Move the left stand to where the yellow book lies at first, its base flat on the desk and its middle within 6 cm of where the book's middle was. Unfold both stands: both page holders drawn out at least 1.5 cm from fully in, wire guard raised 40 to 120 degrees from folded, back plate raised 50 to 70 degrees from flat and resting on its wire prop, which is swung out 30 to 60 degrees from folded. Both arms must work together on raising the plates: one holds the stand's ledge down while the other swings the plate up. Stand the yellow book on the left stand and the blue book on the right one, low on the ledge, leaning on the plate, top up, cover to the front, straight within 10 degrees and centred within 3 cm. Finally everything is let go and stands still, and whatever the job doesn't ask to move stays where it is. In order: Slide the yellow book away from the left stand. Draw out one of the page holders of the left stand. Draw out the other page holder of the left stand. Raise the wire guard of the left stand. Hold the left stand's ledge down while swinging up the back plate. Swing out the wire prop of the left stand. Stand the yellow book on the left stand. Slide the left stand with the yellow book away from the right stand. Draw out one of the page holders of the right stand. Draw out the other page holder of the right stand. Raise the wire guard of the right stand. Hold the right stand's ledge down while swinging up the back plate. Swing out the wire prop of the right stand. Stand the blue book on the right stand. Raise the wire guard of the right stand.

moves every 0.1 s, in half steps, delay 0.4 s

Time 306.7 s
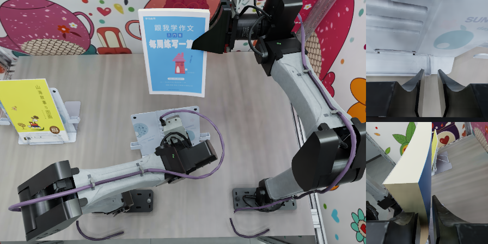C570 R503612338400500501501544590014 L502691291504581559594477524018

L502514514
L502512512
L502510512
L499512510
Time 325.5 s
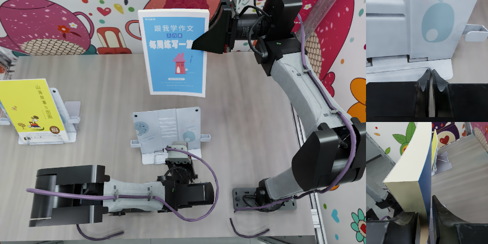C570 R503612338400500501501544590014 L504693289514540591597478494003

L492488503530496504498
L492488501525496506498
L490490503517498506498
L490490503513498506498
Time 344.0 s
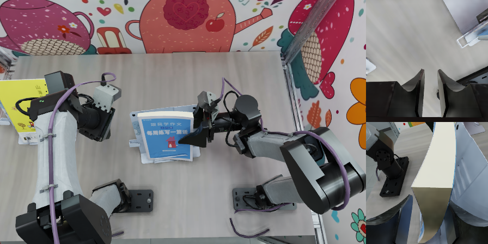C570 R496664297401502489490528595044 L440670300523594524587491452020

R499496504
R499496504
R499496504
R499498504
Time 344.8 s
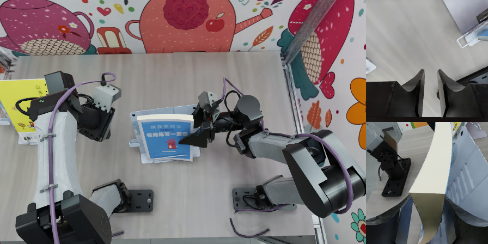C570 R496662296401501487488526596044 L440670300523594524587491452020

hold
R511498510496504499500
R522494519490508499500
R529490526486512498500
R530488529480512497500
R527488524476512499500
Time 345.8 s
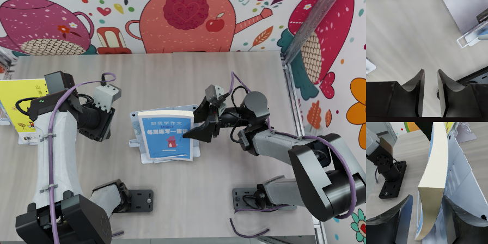C570 R500659301400500494494528596044 L440670300523594524587491452020

R531482523480516499500
R537472521484520498500
R543462522488524498500
R546450521490526499500
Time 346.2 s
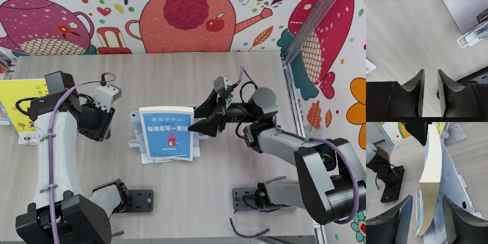C570 R505656306400499502501535594044 L440670300523594524587491452020

R543452522490528499500
R541458524486528498500
R541460524486530498500
R529482522486524498500
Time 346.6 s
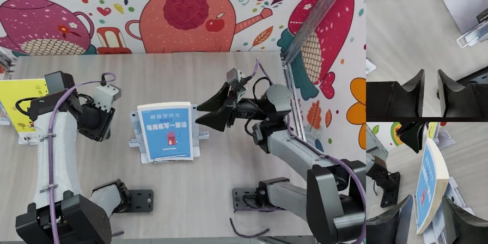C570 R511647309401498512511533594044 L440670300523594524587491452020

R515502520484518498500
R507520519484512498500
R505522519486512498500
R505516519490512499500
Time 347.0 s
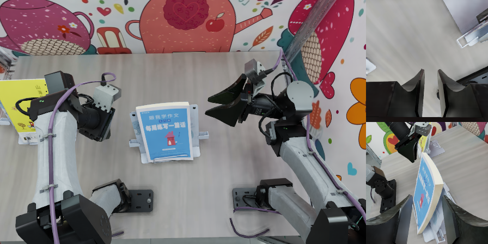C570 R517638310402498521519531593044 L440670300523594524587491452020

R505514519492512499500
R504510517494510499500
R502508512496506499500
R503506508
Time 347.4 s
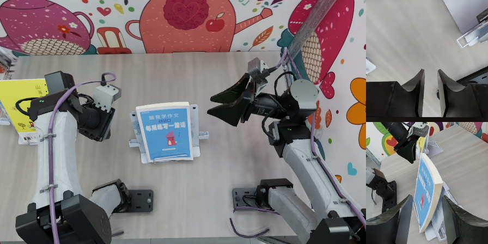C570 R517638310403500524522535591044 L440670300523594524587491452020

R501504504
hold
hold
hold
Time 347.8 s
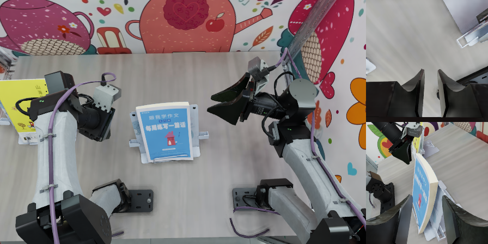C570 R518639312404501528526537589044 L440670300523594524587491452020

hold
hold
hold
hold
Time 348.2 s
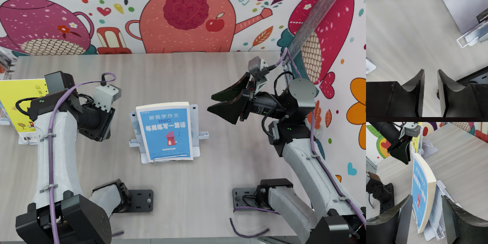C570 R518639312404501528527537589044 L440670300523594524587491452020

hold
hold
hold
hold
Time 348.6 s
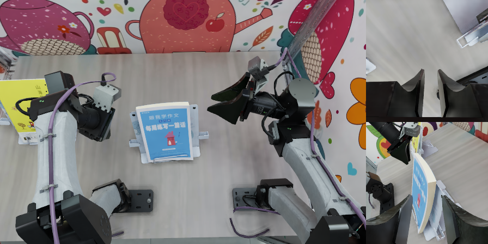C570 R518640312404501528527537589044 L440670300523594524587491452020

hold
hold
hold
hold
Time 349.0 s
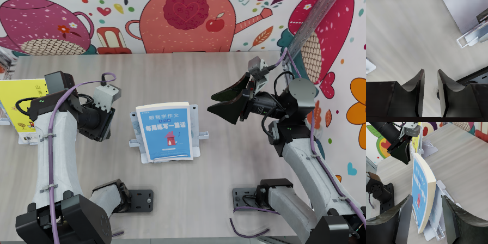C570 R518640312404501528527537589044 L440670300523594524587491452020

done
